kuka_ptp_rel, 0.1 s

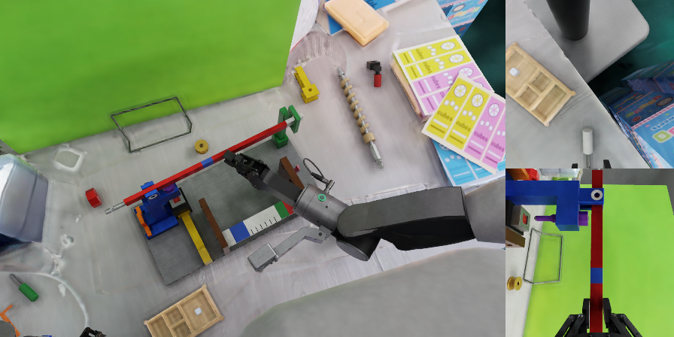R joints 34 42 -98 -95 -33 29 -39, 400 7 174, 78 62 -3, 2 1 100, 15. L joints -43 91 95 -120 22 -1 -47, 164 328 77, -7 -10 -99, -81 58 0, 32. Camera 117 64 928, 32 -11 -94, -32 -95 0

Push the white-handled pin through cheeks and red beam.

R: GRIP(0.0)
L: PTP_REL {A1 0.57, A2 -1.78, A3 0.77, A4 1.46, A5 0.54, A6 0.88, A7 1.16}
L: GRIP(33.5)
